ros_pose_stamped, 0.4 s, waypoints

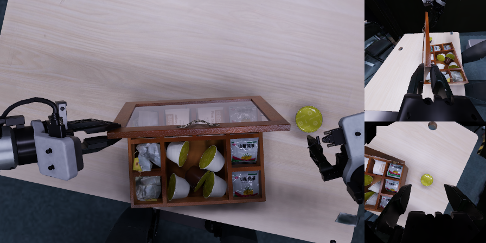R 325 -186 150, 48 22 -85, 47 -88 4, 68. L 244 152 221, 34 -82 -46, -94 -25 -25, 11. Camera 279 60 738, 1 0 -100, 25 -97 0
right_pose: {position: {x: 0.3249, y: -0.1857, z: 0.1502}, orientation: {x: -0.931, y: -0.240, z: -0.269, w: 0.047}}
right_gripper: {position: 0.0683}
left_pose: {position: {x: 0.2435, y: 0.1518, z: 0.2211}, orientation: {x: 0.638, y: -0.569, z: 0.467, w: 0.224}}
left_gripper: {position: 0.0112}

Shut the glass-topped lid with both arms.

right_pose: {position: {x: 0.3086, y: -0.1566, z: 0.2273}, orientation: {x: -0.823, y: -0.492, z: -0.268, w: 0.093}}
right_gripper: {position: 0.0517}
left_pose: {position: {x: 0.2440, y: 0.1519, z: 0.2215}, orientation: {x: 0.635, y: -0.571, z: 0.471, w: 0.219}}
left_gripper: {position: 0.0051}
